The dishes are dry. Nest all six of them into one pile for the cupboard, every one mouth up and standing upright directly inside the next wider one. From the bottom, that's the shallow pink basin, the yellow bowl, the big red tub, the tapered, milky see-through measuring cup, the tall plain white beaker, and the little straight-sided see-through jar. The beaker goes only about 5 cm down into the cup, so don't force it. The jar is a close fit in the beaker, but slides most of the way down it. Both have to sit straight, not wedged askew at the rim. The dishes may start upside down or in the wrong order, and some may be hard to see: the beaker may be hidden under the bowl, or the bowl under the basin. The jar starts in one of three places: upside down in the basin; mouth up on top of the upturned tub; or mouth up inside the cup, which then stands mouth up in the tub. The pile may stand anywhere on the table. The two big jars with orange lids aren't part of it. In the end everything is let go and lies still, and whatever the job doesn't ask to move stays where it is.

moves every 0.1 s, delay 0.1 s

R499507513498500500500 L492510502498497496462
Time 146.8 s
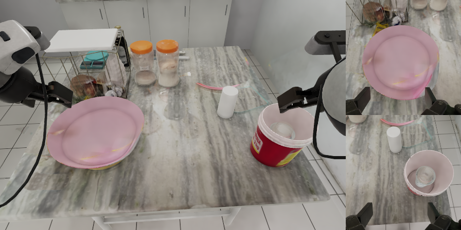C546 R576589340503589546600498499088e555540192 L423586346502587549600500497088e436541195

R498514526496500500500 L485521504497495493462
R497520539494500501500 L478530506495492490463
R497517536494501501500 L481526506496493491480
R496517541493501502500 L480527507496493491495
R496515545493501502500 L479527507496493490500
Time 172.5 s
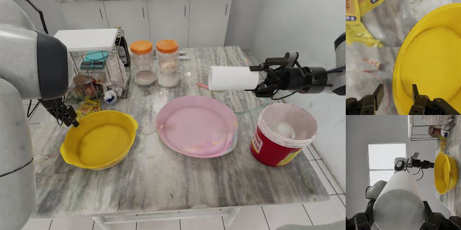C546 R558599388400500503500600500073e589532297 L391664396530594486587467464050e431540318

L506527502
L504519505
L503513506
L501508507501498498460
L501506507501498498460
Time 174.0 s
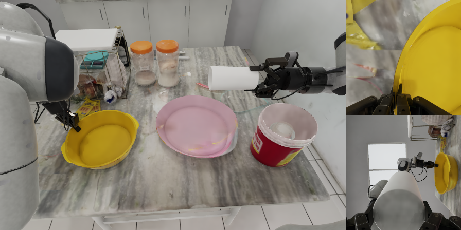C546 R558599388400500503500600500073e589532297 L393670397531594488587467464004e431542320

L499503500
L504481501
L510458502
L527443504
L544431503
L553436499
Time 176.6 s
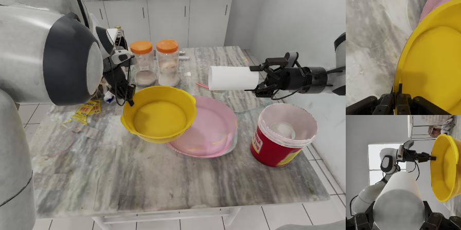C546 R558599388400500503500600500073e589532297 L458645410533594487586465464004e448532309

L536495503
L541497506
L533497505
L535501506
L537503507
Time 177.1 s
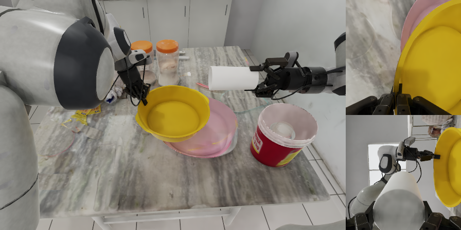C546 R558599388400500503500600500073e589532297 L470646412532594487586465464004e451534310

L542505508
L534502507
L535507507
L535511507
L539515508
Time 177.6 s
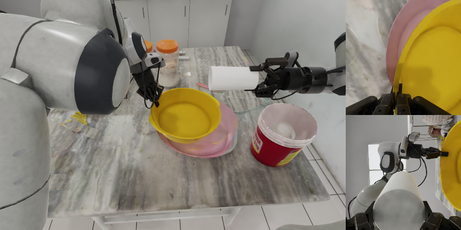C546 R558599388400500503500600500073e589532297 L482652414530594486587467463004e456538313

L531510507
L526514506
L520514506
L517514505
L514509504
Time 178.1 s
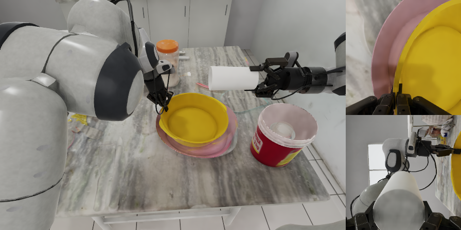C546 R558599388400500503500600500073e589532297 L491661416530594486587467463004e460544317

L512507503
L509504503
L508502503
L507500502
L506498502
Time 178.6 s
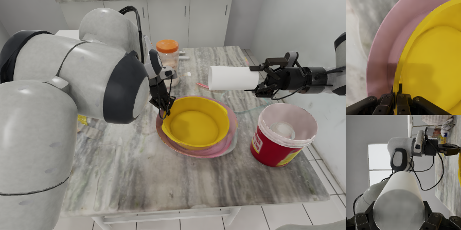C546 R558599388400500503500600500073e589532297 L493668416530594486587467464004e461548319

L505499502
L505501502
L505502502
L505502502
L505501502
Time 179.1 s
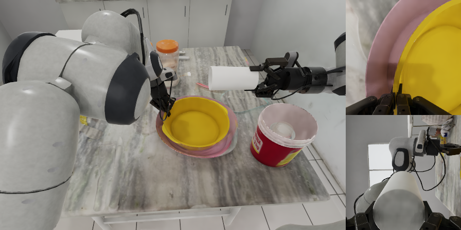C546 R558599388400500503500600500073e589532297 L493669416530594486587467464004e461549320

L505501502
L505501502
L505501502
L505501502
L504501501
L503501500
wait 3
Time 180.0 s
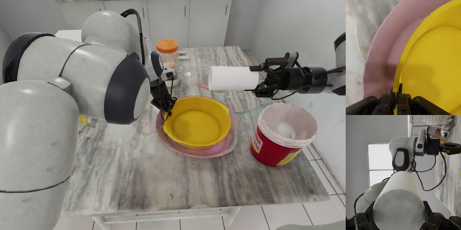C546 R558599388400500503500600500073e589532297 L495669417531594487587467465004e461549320

hold
L499501499500500500536
L499501499500500500536
L499501499500500500536
L499499499500500500523
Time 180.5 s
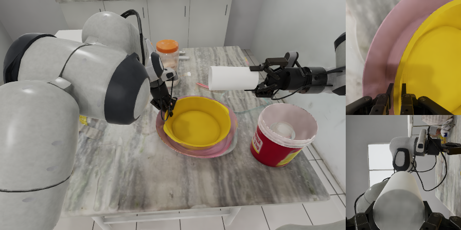C546 R558599388400500503500600500073e589532297 L495670417531594487587467465023e461549320

L498494500500500500511
L499492500
L499492500
L499493498
L499494497
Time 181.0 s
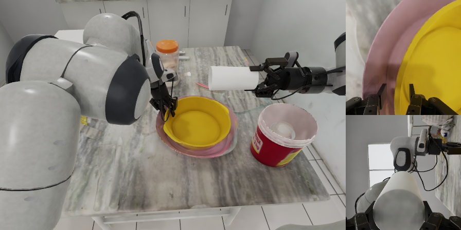C546 R558599388400500503500600500073e589532297 L495670418531594488587467465040e461550320

L498496496
L498498495
L498500495
L491480498499500499500
L485459502498499497500
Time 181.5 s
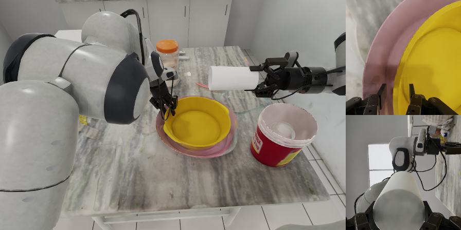C546 R558599388400500503500600500073e589532297 L495669417531594487587466465040e460548319

L487443500497497490500
L491435497496496484500
L502436491495495479500
L511442485495495476500
L518448480496495474500
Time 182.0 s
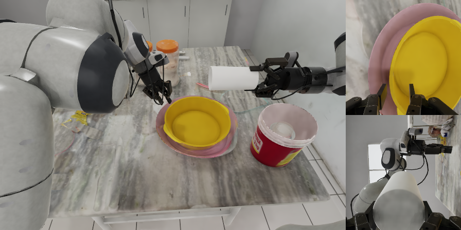C546 R558599388400500503500600500073e589532297 L492646417549586485582449473040e452540316

L522451477496495474500
L524452475496495474500
L524451474496495475500
L525451474496495475500
L524451473496494475500
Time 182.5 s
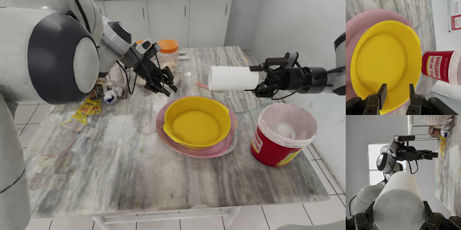C546 R558599388400500503500600500073e589532297 L500628410572567485565426483040e445533310

L525452473496494475500
L524453473497494475500
L524454473497493475500
L524454473497493475500
L524455472496493476500
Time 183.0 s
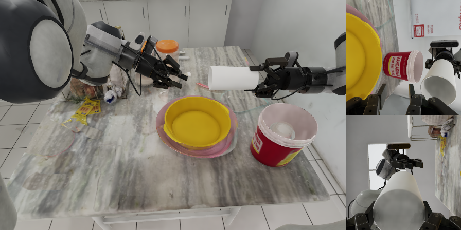C546 R558599388400500503500600500073e589532297 L510609400591540487539408492040e441526302

L524455472496492476500
L524455473496492476500
L523456473497492476500
L514470481499493483500
L506485490500495490500
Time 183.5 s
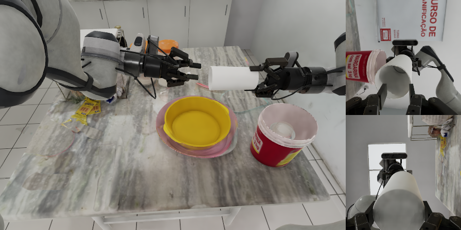C546 R558599388400500503500600500073e589532297 L521592390599509493509400501040e440521294

L499495498501496496500
L497498504502497498500
L497499506502497498500
L498499506502497498500
L499500504502498498500
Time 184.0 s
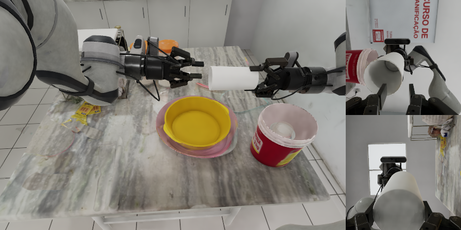C546 R558599388400500503500600500073e589532297 L522589388600504495504400502040e440520291

L500501502
hold
hold
hold
hold
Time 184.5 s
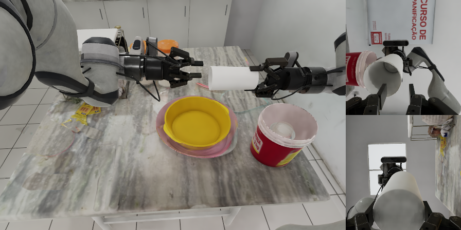C546 R558599388400500503500600500073e589532297 L522589388600503496503400500040e440520291

hold
L515501501
L530500500
L529501500
L531502500
L529502501
L526502504
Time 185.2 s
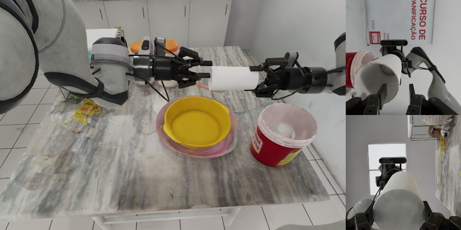C546 R558599388400500503500600500073e589532297 L529588387600502497502400500040e441520291

L524502504500499501500
L518502506
L512502506
L508502506500500501460
L506502506501500501460
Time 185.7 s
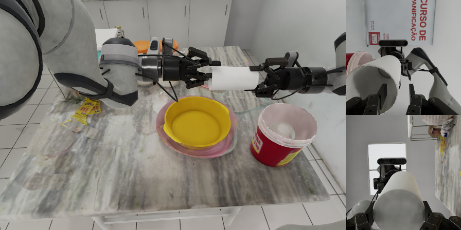C546 R558599388400500503500600500073e589532297 L535588387600502498502400501040e442520291

L506502506501500501461
L506502506500501501477
L505501505500501501493
L505500504500501501493
R498500499 L504500504500501501493
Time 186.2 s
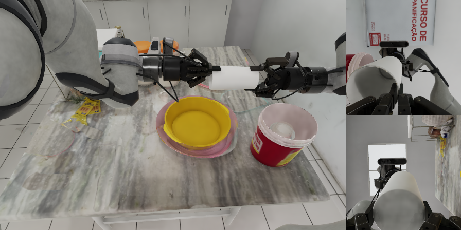C546 R558599388400500504500600500073e589532297 L535589388600503498503400500007e443520291

R497500499 L503500503
R496500499 L502500502
R496500499 L502500501
R496500499
R496500499500499500515
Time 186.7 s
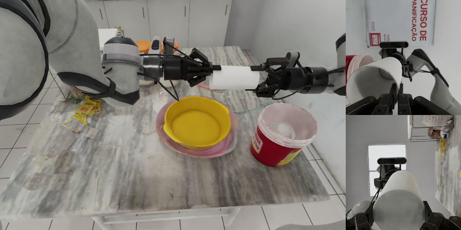C546 R559599388400500505500600500073e589532297 L536589388600503498503400499007e443520292

R496500499500499500515
R496500499500499500515
R496500499500499500510 L501501500499501501495
R498500499 L499501499498500500495
L497501499498500500495
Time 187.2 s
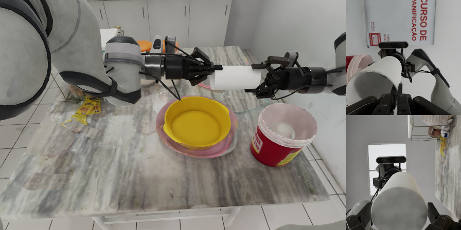C546 R558598388400500504500600500088e589532297 L537589389600503498503400499005e443521292

L496501499
R502501499 L497500499
R502501499 L498499498
R502501499 L498499497
R502501499 L499499497
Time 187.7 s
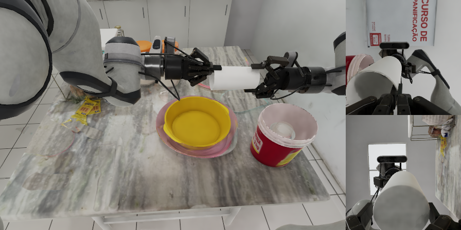C546 R557598388400500503500600500088e589532297 L537589389600503498503400500005e443521293

R517501498500500499500 L484499498500501502495
R532501497500500497500 L469499499500501503495
R541501496500500496500 L459498500501501504495
R545504494499499489500 L455496501501500511495
R543506493498497483500 L456496500502500518495
R540509493498497478500 L459495500502500523495
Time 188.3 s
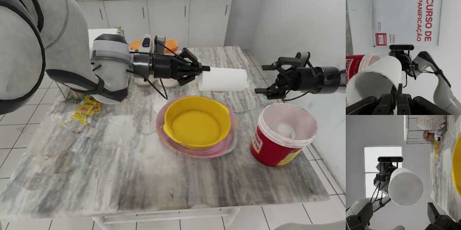C546 R569600386401509506509600500088e590531295 L524591391599512497512401501005e441520291

R537511494497497475500 L462494503503500526495
R535512495496498473500 L464495505503500526495
R534513494496499473500 L464497508504499526495
R533514494495499473462 L463500510504499526495
R533515493495499473462 L463501511503499526495
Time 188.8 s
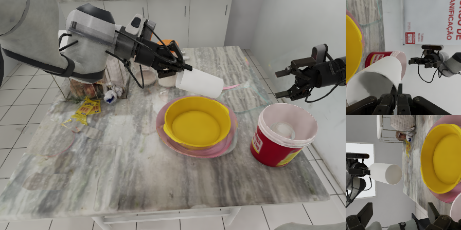C546 R582605383407537505537593501087e589528291 L512591391591542496542409500005e439516283

R533516493495500473464 L463501511503500527495
R532517493495500473480 L463500512503500526495
R532517492495501473495 L464500513504500526495
R531518490495501474500 L464500514504500526495
R530518489495501474500 L464500514504500526495
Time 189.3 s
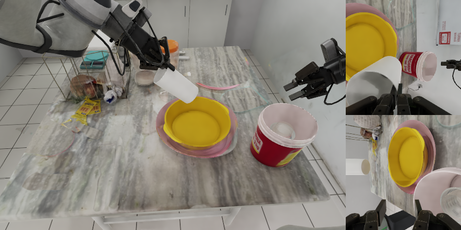C546 R596611380425566504566575500050e584523286 L497592394571570496570429499005e438515280

R529518488495501474500 L466499514504500526495
R529518488495502474500 L468499513504500526495
R529517487495502474500 L469499513503500526495
R529517487496502474500 L469499513503501526495
R529517486496502474500 L469500514503501526495
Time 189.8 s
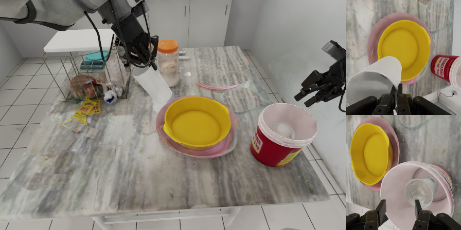C546 R609617377452588502588548499050e578519281 L482593398543590499590457498005e438515280

R527516487496502476500 L470501514502501525495
R523514488497502479500 L475501513501501522495
R519511490497502482500 L480502512501502518495
R512507493498502488500 L488501510500502512495
R510505495498502489500 L490501509500502511495
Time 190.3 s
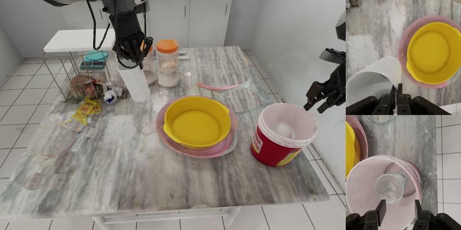C546 R619623373478598501598522499050e574517276 L471594400516599500599484498005e440516282

R510504496498503490500 L490500508500501510495
R511504497498503490500 L491499507500501510495
R509504497498503491500 L492499506500501509495
R509504497498502492500 L492499506500501509495
R509504497498502492500 L492499506501501509495
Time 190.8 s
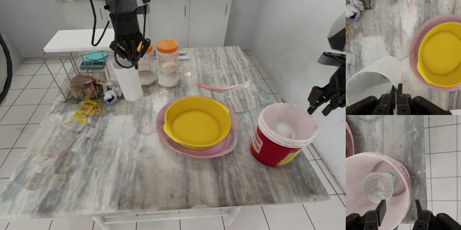C546 R623625371489599501599511499050e572516274 L466594402504600500600496498005e441517284

R509503498499502492500 L493499506501501509495
R506502499499503494500 L497498505500502506495
R503500499499503496500 L500498504500502504495
R502499500499502497500 L501498504500502503495
R502498501499502497500 L500498503500501503495
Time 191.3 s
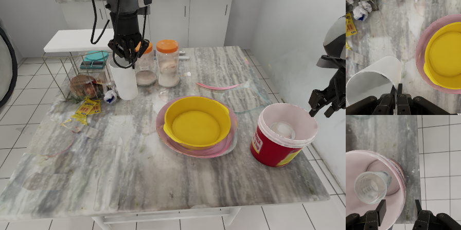C546 R624627371494600501600506499050e572516273 L464594402499600500600501498005e441517285

R502498501499502497500 L501499503500501503495
R502499501499502498500 L501499503
L502499503
L502499502
hold
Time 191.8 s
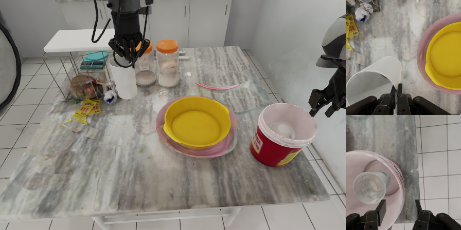C546 R625626371496600500600504497050e572516273 L464594403497600500600503497005e441517285

hold
hold
hold
hold
R500514501
R499529500
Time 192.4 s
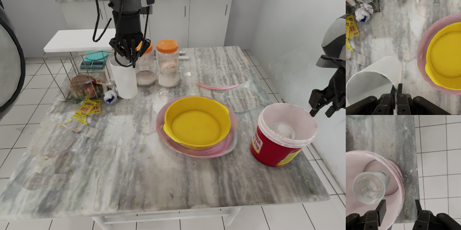C546 R625626371496600500600504497050e572516273 L464594403497600500600503497005e442518286

R499533500
R499538500
R500539502
R500535503
R500531503
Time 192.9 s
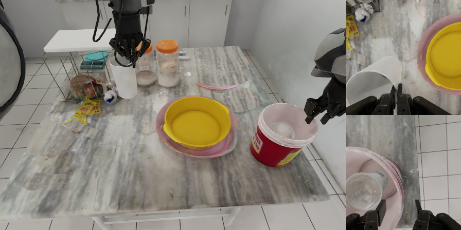C546 R624636370497600501600503497050e572516275 L464594403497600500600503497005e442518286

R500522503
R500514503
R500508504500500501460
R500506504500500501460
R500506503500500501460
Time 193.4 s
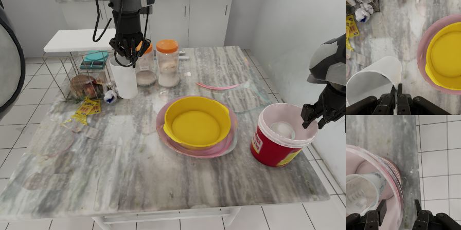C546 R624641370497600500600503497041e574517278 L464594403497600500600503497005e442518286

R500505503500500501467
R500504503500500501482
R500502503500500501492
R501501503500500501495
R501501503500500501495
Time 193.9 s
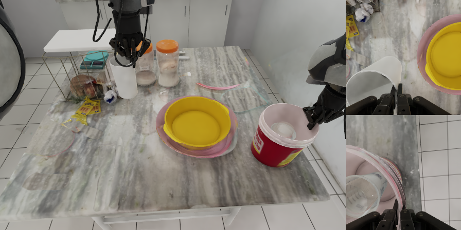C546 R624642370497600500600503497005e574518279 L464594403497600500600503497005e442518286

R501501502500500501495
R500501502
hold
hold
hold
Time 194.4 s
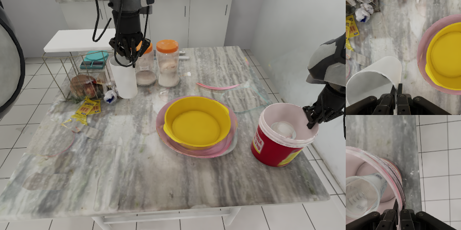C546 R624642371497600500600503497004e574518279 L464594403497600500600503497005e442518286

R498477500
R496453501
R487432505
R477417508
R477431503
R464435506
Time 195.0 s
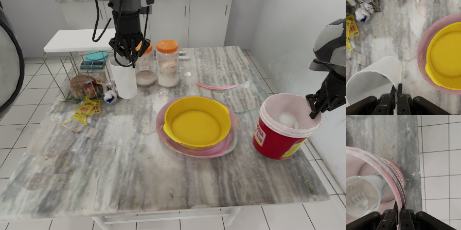C546 R621626375495600500600505498004e572517276 L464594403497600500600503497005e442518286

R455441508
R451451510
R451457512
R454464510
R467471504
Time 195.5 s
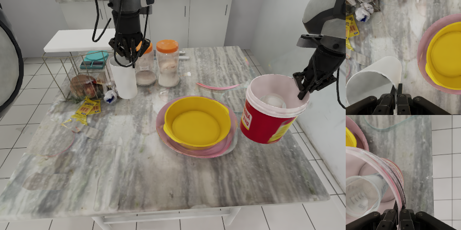C546 R606613381495600500600505499004e568515272 L464594403497600500600503497005e442518286

R468476504500503498497
R466478505500503498497
R460478508
R465479505
R464482507
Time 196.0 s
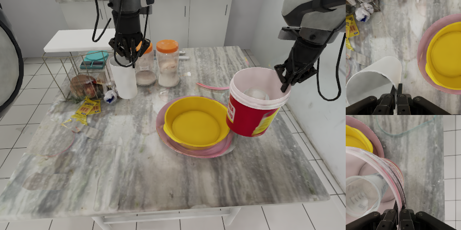C546 R590610387495600500600505498004e565515273 L464594403497600500600503497005e442518286

R464485508
R461488510
R468489509
R468493511
R467497514
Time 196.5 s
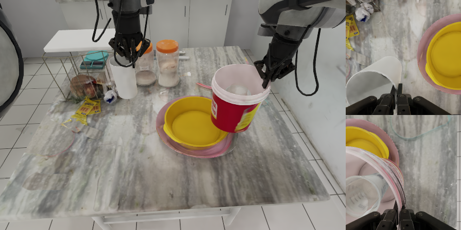C546 R576609391495600500600505498004e563515274 L464594403497600500600503497005e442518286

R464501517
R470499515
R470503517
R471506517
R469509519
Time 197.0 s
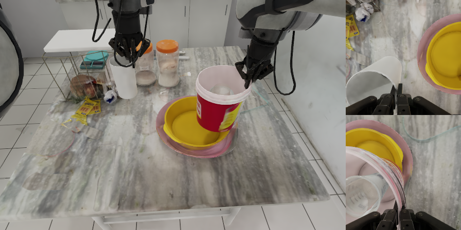C546 R564613395495600499600505498004e562516279 L464594403497600500600503497005e442518286

R475506515
R477511515
R479516514501502497497
R478521515501502497497
R483516512501501497496
